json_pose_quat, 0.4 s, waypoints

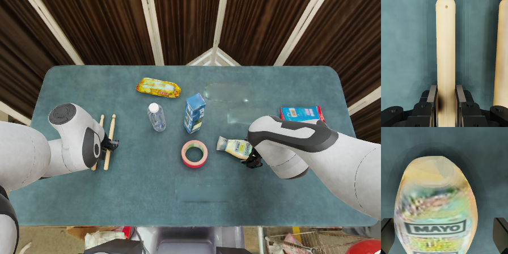R 457 -241 40, 8 39 -92, -98 20 0, 85. L 432 303 24, 0 0 -100, -6 100 0, 14. Camera 220 -35 847, 37 2 -93, 7 -100 1
{"right": {"position": [0.457, -0.241, 0.040], "rotation": [0.158, -0.620, 0.757, 0.129], "gripper": 0.085}, "left": {"position": [0.432, 0.303, 0.024], "rotation": [0.000, 0.030, -1.000, 0.002], "gripper": 0.014}}

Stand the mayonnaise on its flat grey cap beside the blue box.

{"right": {"position": [0.466, -0.235, 0.023], "rotation": [0.162, -0.622, 0.754, 0.132]}, "left": {"position": [0.432, 0.302, 0.024], "rotation": [0.001, 0.030, -1.000, 0.002], "gripper": 0.000}}
